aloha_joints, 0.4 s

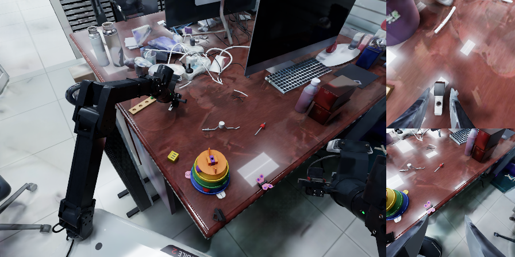R joints 0 55 57 -41 -11 -8, 294 -266 210, 74 19 -65, 25 -97 0, 57. L joints -3 129 103 -24 -2 0, 584 279 29, 60 1 -80, -1 -100 -2, 34. Camera -43 -61 654, 61 24 -75, 36 -93 0
[-0.046, 2.251, 1.803, -0.427, -0.037, -0.003, 0.39, 0.002, 0.955, 0.987, -0.722, -0.186, -0.147, 0.65]

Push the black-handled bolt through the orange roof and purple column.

[-0.046, 2.284, 1.803, -0.369, -0.056, -0.009, 0.38, 0.002, 0.955, 0.987, -0.722, -0.186, -0.147, 0.65]
